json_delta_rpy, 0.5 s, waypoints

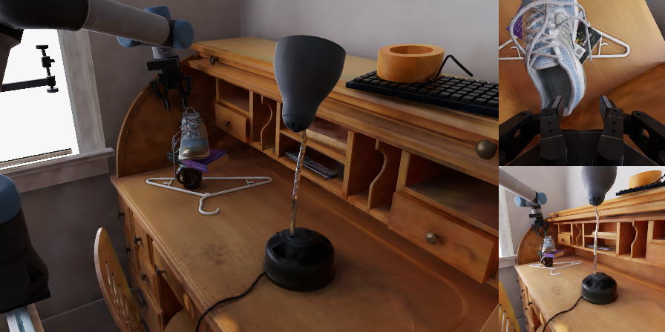R 555 422 252, 10 -6 -99, -84 52 -12, 44. Camera 68 -836 622, 48 78 -41, 85 -52 0

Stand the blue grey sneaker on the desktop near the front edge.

{"arm": {"position": {"x": 5.6, "y": -15.2, "z": -55.2}, "rotation": {"roll": 1.2, "pitch": 2.1, "yaw": -0.3}}}
